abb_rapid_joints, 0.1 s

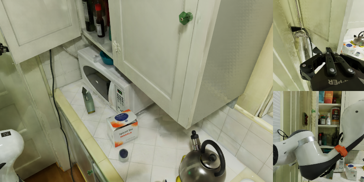R joints 61 3 8 -116 -69 79 -55, 414 333 408, 73 -64 -22, -66 -75 -3, 0. Camera -120 -636 944, 67 36 -65, 47 -88 0
MoveAbsJ [60.8,3.2,7.9,-115.5,-69.5,79.2,-55.2], vmax, fine, tool0;
g_MoveTo 0.0;

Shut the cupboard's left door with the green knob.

MoveAbsJ [59.1,-11.7,5.2,-130.4,-68.1,86.4,-59.0], vmax, fine, tool0;
